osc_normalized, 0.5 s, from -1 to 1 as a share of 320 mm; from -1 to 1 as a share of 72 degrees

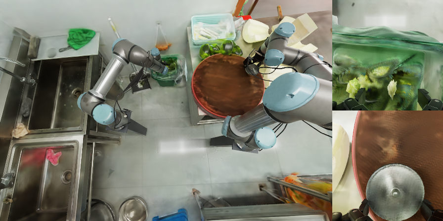R 486 -429 110, 0 0 -100, -21 98 0, 85. L 710 293 -380, 12 -4 -99, -21 98 -6, 87. Camera -118 3 980, 24 11 -96, 16 -99 -7

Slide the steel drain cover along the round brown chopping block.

[-0.003, 0.037, -0.001, 0.000, 0.001, 0.020, -0.54, 0.000, 0.000, 0.000, 0.000, 0.000, 0.000, -1.00]
